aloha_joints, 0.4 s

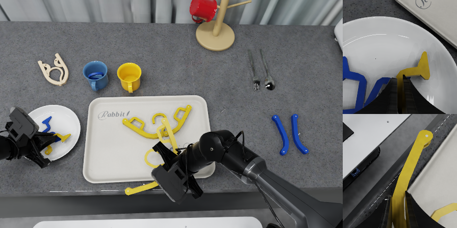R joints 41 80 -55 35 57 -112, 167 -38 60, -13 52 -85, 73 63 28, 12. L joints 25 84 -41 -62 55 110, 303 279 34, 50 -49 -72, -71 -71 -1, 7. Camera 12 -16 745, 45 -7 -89, -5 -100 6
[0.440, 1.473, -0.717, -1.090, 0.957, 1.922, 0.07, 0.707, 1.403, -0.956, 0.612, 0.993, -1.955, 0.12]

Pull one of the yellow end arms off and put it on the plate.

[0.438, 1.479, -0.715, -1.082, 0.963, 1.914, 0.00, 0.707, 1.402, -0.956, 0.612, 0.993, -1.955, 0.00]
